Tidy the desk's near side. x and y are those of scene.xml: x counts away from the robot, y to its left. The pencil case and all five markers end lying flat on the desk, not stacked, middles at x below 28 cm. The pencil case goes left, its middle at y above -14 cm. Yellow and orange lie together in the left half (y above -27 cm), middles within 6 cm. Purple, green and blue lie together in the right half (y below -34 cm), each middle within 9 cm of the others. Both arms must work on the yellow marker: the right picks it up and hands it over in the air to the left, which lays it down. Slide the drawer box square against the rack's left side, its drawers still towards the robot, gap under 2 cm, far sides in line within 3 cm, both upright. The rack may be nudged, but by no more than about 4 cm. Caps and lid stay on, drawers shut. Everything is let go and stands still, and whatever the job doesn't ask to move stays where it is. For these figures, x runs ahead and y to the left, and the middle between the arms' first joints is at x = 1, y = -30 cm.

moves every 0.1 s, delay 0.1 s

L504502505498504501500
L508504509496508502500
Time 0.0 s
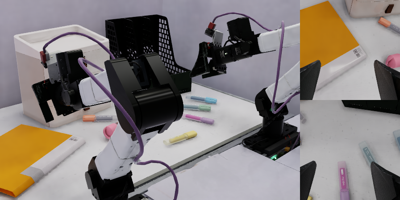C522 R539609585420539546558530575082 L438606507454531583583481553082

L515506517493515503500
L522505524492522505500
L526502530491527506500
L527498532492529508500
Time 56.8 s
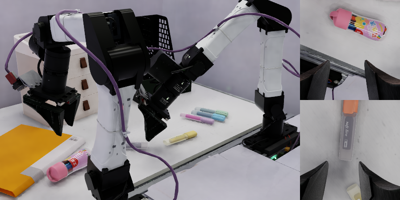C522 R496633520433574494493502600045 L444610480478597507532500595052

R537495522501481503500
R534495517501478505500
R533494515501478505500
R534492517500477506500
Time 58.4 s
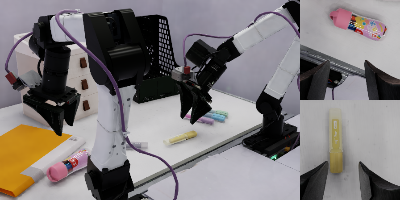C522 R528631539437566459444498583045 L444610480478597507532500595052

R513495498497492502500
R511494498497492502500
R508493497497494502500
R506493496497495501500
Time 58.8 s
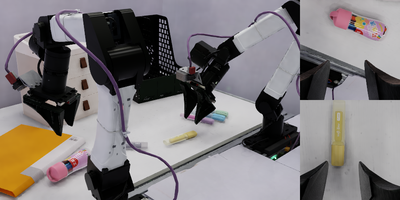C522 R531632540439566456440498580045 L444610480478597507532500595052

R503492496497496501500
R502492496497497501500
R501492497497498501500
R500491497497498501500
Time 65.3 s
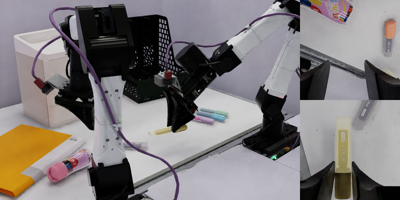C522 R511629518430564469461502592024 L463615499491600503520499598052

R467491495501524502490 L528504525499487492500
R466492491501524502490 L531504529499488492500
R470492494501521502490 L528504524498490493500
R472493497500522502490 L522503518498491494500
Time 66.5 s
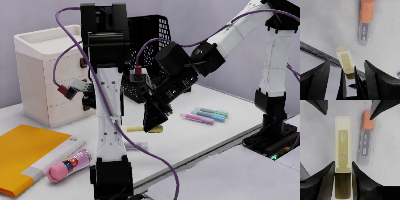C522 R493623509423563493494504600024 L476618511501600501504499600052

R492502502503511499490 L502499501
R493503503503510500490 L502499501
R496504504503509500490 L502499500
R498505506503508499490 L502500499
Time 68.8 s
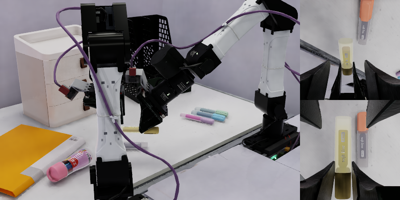C522 R491624510423564503505501600024 L478618512502600500503500600052

L504516496
L502515498
L501513499
L500514499
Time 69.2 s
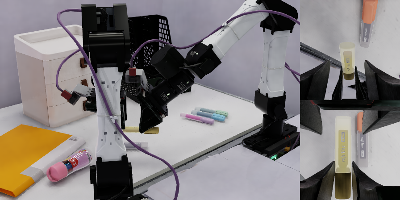C522 R491624510423564503505501600024 L478621511502600500504500600052

L501516498
L501513498
L501513498
L500513498
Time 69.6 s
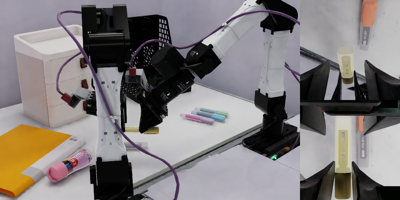C522 R491624509423564503505501600024 L478624511502600500504500600052

L500513497
L500511497
L500509497
L500508497
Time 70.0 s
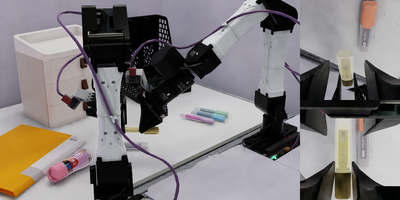C522 R491624509423564503505501600024 L478625511502600501504499600052

L501508497499500500460
L500508496499500500460
L500507497499500500460
L500505498500500500478
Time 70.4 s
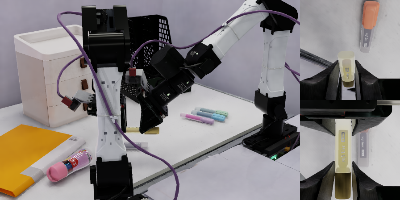C522 R491624509424565503504501600024 L479626511503600500504500600023

R498497500 L499503498500500501478
R498497500 L499503498499500501478
R497496499 L498501498
R497495499 L498501498
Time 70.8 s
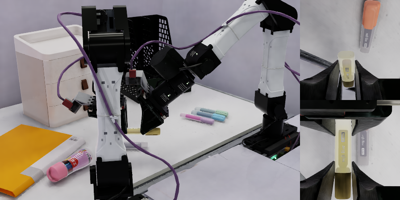C522 R492625509424565503504501600024 L479626511504600500503499600023

R497495499 L498501499
R497495500 L498500499
R497495500 L498500499
R497496499 L498500500
R497496499 L498501499
R497496500 L498500499
R497496500 L498500499
R497496500 L498500500
R497496499 L498500500
R497496500 L498500500
R497496499 L498500499
R497496500500500502518 L498500500
R497496500500500502518 L498500499
R497496500499500502518 L498500500
R505504502 L503498501
R511511503502499493500 L507496501502500495490
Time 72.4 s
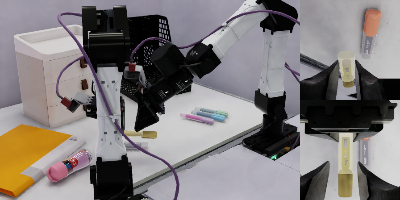C522 R487620508419558502505504600041 L477628510498600499504501600023

R513514504503499492500 L507496502502500495490
R513514504503499492500 L507496502502500495490
R517509503502500492500 L506496501502500496490
R520503503502500493500 L505497501502500497490
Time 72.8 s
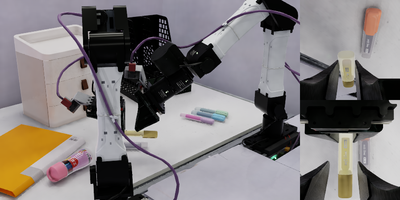C522 R489622509420560502504502600041 L478627510501600499504501600023

R525492507502500496500 L496510501
R528484511502501499500 L488524502
R525489512 L487525502
R521500525505504500500 L482525505
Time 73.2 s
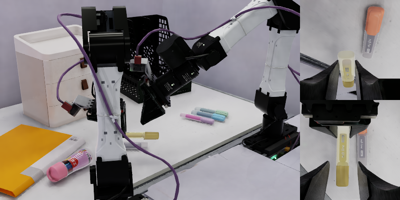C522 R493612510418557502504504600041 L477631509503600499503501600023

R516511537507506499500 L481524507502502501490
R514516545508507500500 L480524507
R507509552508508504500 L485525505
R501500551508508508500 L491523504
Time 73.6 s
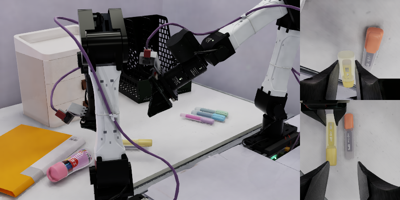C522 R498613520418556509509498600041 L473637510503600500504500600023

R498498551508507510500 L495521503
R498500539506505508500 L496517503
R498500538506505508500 L496515503
R497499538506504508500 L496513503
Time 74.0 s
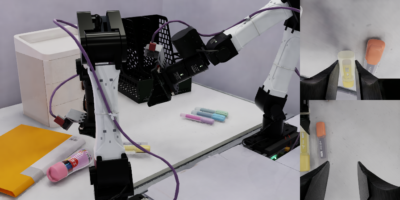C522 R497611534414547519518493598041 L472640511503600500505500600023

R497499543506504509500 L496513502
R498500536505503507500 L496512501
R498500534505502508500 L497511501
R497498534506502509500 L497510501
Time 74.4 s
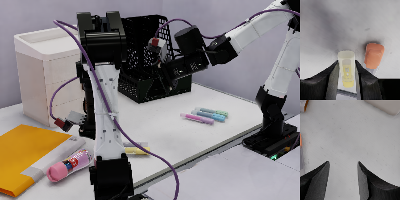C522 R497609546413540528526489596041 L472642511503600501505499600023

R498498541506503510500 L497509500
R498499534505503508500 L497509500
R497499531505502508500 L497508499
R496502526504500507500 L497508500
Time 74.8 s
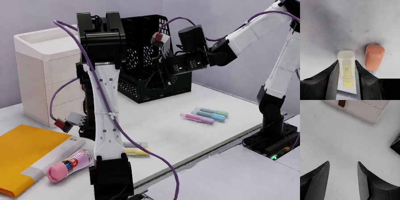C522 R497605560411528536533486593041 L472643511503600501505499600023

R497506526504500506500 L497507499
R499510525503501504500 L497507499
R498510518503500503500 L497506499
R498510512 L497505499
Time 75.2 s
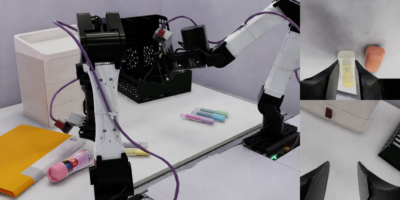C522 R496603568411521540537484591041 L472643511503600501505499600023

R499511510501499502500 L498505499
R500513509 L498505499
R500514509500499500500 L498505499
R501515509500500500500 L498504499
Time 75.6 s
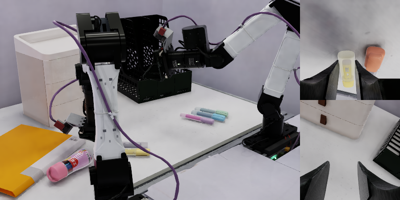C522 R495602571410517541538484591041 L472643511504600501505499600023

R501515509 L498504499
R501515508500500499500 L498504499
R501516505 L498504499499500501514
R501516502 L498504499499500501510
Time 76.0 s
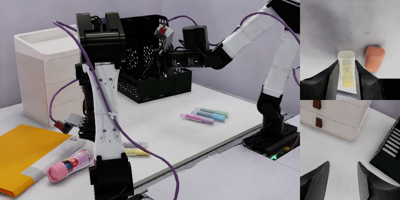C522 R495601574411514543540484590041 L472643511504600501505499600023

R501517501 L498504499499500501509
R502517501499498498500 L498499500
R502517500499498497500 L499499499
R502518500499498497500 L499499499
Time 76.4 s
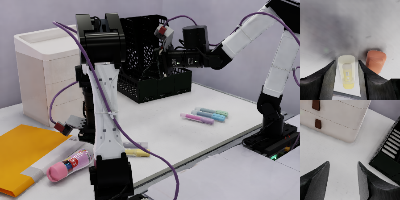C522 R495601574410513542540483590041 L472645511504600500505500600033

R502517499499499497500 L499499499
R501511499 L499499499
R500503500
R499498500 L498499500
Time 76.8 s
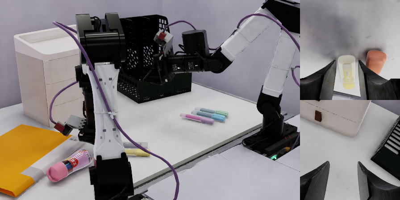C522 R496606574410517541539483591041 L472645511504600500505500600033

R500497501 L498499500
L498499501
L498499501
L499499501
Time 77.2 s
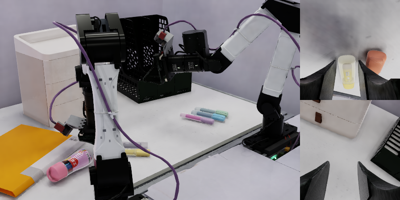C522 R496606574410516541539483591041 L472645511504600500505500600032

hold
L499499501
L499499501
L499499501
hold
L499495500
L499490500
L499480500
L501469501
L498459506504499499500
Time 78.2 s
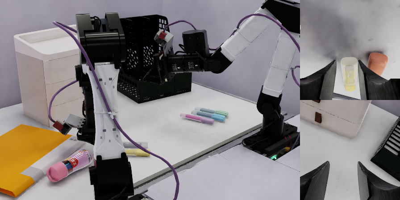C522 R496606574410516541539483591041 L470644510500600498505502600032

L495453511508498498500
L484460517514496499500
L474469520517495499500
L474479520517495499500
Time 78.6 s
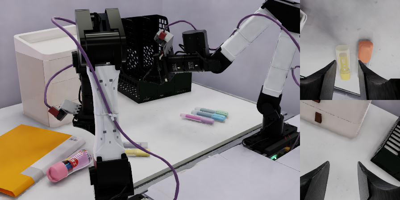C522 R496606574410516541539483591041 L466635513496600504502496600032

R492500496501500499500 L472481526520496500500
R485499492502500498500 L472481531523497501500
R481499490503500498500 L475481531523499501500
R469498486504500497500 L475481530523499501500
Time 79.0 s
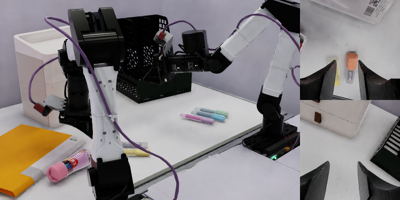C522 R494606573410516541538482591041 L453631518490598518494481598032

R462498483506500497500 L477482530523500500500
R456497481507501497500 L477482530524500500500
R466498486506502497500 L485482526521501499500
R467497487507503497500 L485480528522501500500
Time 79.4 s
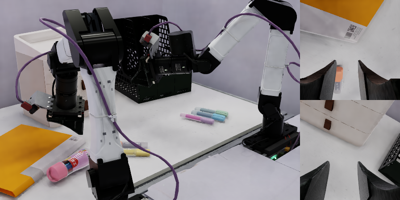C522 R482606567410517540535476590041 L444631523484594530490468594032

R465497487507503497500 L483478530523502501500
R458497482508502496500 L478477532525501501500
R466500484507502496500 L482478528522502501500
R468502484507502495500 L482478529522502501500
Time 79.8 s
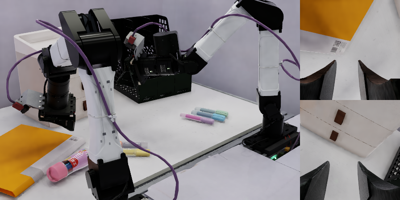C522 R471604563410516541535469588041 L436628528479588542487455589032

R467502484507503495500 L483479530522503501500
R459501481508502495500 L478479532524502501500
R466502482507501496500 L483483527521502501500
R467504483507502495500 L482485529521502501500
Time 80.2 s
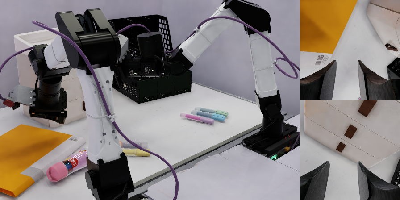C522 R460603558411515543535463586041 L428625533473581553487443581032

R466504484508502494500 L481485530522502501500
R458502482508502495500 L476482533524502501500
R469504484507501495500 L482483527521502500500
R470509494507501494500 L480481529522502501500
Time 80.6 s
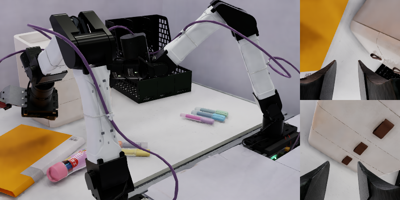C522 R450602555412515544535457583041 L421624538469574560486434574032

R468510504509502493500 L477477532525502503500
R465508507509502494500 L476478532525502503500
R471510508508501494500 L471476533527501504500
R479512510507501493500 L469472535528501505500
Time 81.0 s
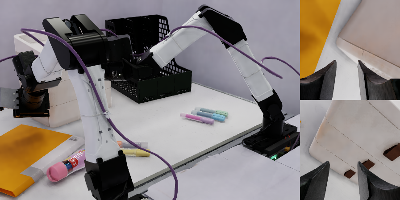C522 R439603555412515545532449580041 L411624543463563568484423562032

R484509511505501495500 L473469535527502505500
R489507509503501497500 L470465537529502507500
R494507504502501497500 L468458539531502508500
R496507500 L470455537530503509500
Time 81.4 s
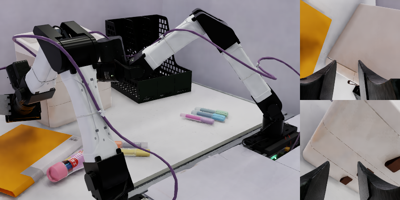C522 R437604558413516547532445577041 L402625550456551574483414549032

R495506498 L477458537529503509500
R495506498 L486460536527503509500
R496506498 L492462535525504509500
R497506498 L496464532523504508500
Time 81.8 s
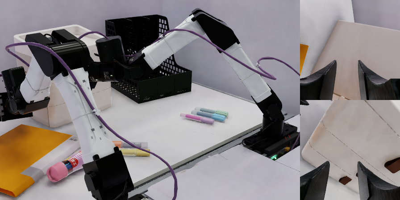C522 R436605558413516547531444577041 L394624557451536579485407533032

R499504498 L498465527520504508500
L502465525518505508500
R500498500 L503467523516505507500
R500497501 L503469522516505507500
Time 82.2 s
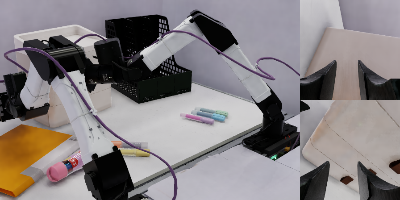C522 R436606558413518547530444577041 L392623560448528581487404524032

L504471522515505507500
L504473521514505506500
L506474519513506506500
L506472516512506506500
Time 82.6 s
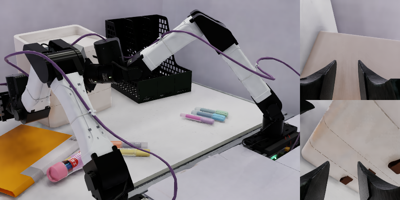C522 R436606558414517547531444577041 L390622564446522581488402518032

L507472513510507506500
L508473512509507505500
L508474512509507505500
L509474512509507505500
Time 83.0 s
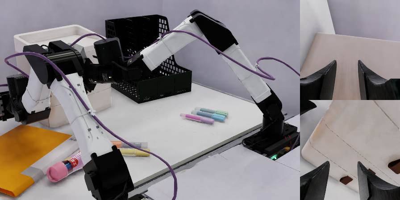C522 R436606558414517547531444577041 L390621565445519581489402516032

L508477510508507504500
L508485507505506503500
L507493504503505501500
L505498502501503500500
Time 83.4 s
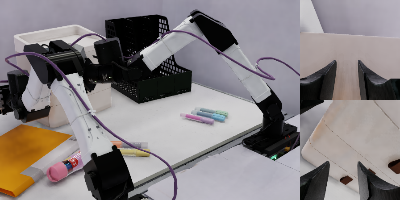C522 R436606558414517547531444577041 L391615567447512584493401509032

L503501501
L501503500
L500503500
L499503499
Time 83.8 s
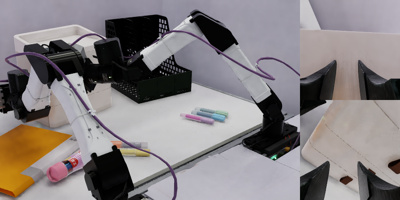C522 R436606558414517547531444577041 L392614568450510586494401508032

L499503499
L499502499
L499502499
L499502499
L499502499
L499502499
R495499504 L504502504
R491500508 L509502508
R488500511 L513502511
R488507511500498498500 L513502512
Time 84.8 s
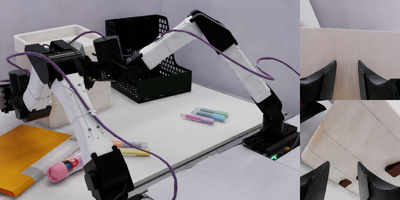C522 R434603558413515547533445577041 L394615569450510586494401509032

R492515514500500496500 L508502513
R495517515500502495500 L503502514499499500500
R498516518500506495500 L504501524499503500500
R499514521500510496500 L508501532499506500500
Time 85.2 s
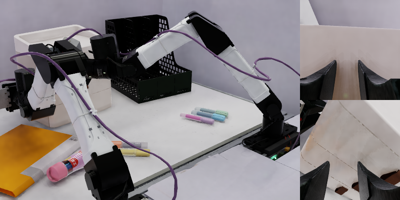C522 R431603563414514549535445576041 L394615572448510585494401508032

R501513527499513496500 L513501538499509500500
R503514533499516496500 L519503540498511500500
R506514536498518496500 L523503541498512499500
R508514538498519497500 L525503542498513499500
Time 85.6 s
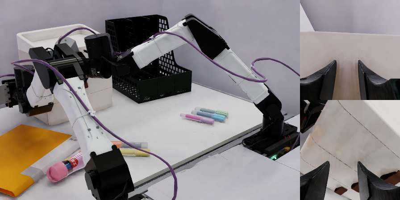C522 R430602567419514557541445572041 L393614581450509586494400508032

R509515538498519497500 L527504542497514499500
R510515538498519496500 L528505541497515499500
R511516537498519496500 L530505541497516499500
R512516536498518496500 L531506539497516500500
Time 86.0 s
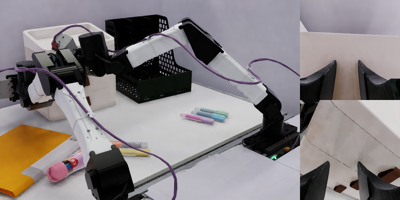C522 R430602577430514570554446565041 L394614593455509589495400507032

R512517529499515496500 L530507530497514500500
R512517527499513496500 L531507527497513500500
R511516524499512496500 L530507524497513500500
R510515523498511496500 L529506525497512500500
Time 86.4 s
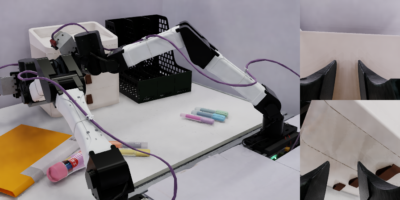C522 R431602583437514577560446559041 L396614599460509591495400508032

R509515522498511496500 L530506523497512500500
R509516520498509496500 L530506520497512500500
R509516519499509496500 L529505518497511500500
R509516518499508496500 L529505518497511500500
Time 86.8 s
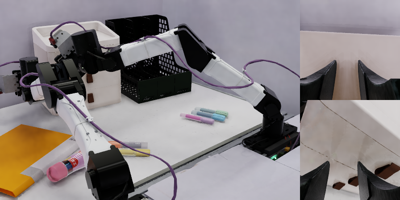C522 R432602586443514581564446555041 L397614603463509592495400508032

R508515517499508496500 L529506517497511500500
R508515516499507496500 L529506516497511501500
R508516516499506496500 L529505515498511501500
R508516514499505496500 L528505513498510501500
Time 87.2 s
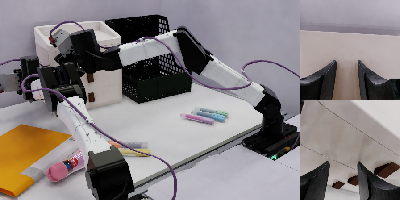C522 R433602589447514584567446551041 L398614606465510593495401509032

R507515512499504496500 L527505511498510501500
R506515510498504497500 L527505510498509501500
R506515510498503497500 L526505509498509501500
R506515510499503497500 L526505509498509501500
